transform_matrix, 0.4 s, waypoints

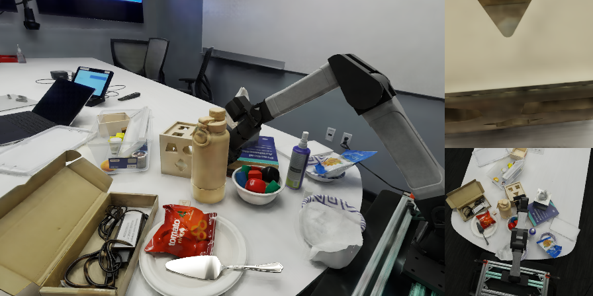R 549 68 22, 57 30 -76, 48 -88 1, 0. Camera 74 569 429, 62 -65 -44, -70 -71 7
matrix: 0.668 0.480 0.568 0.549 0.371 -0.877 0.305 0.068 0.645 0.007 -0.764 0.022; gripper: 0.000

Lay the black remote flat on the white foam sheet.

matrix: 0.672 0.500 0.546 0.549 0.363 -0.865 0.345 0.067 0.645 -0.033 -0.763 0.057
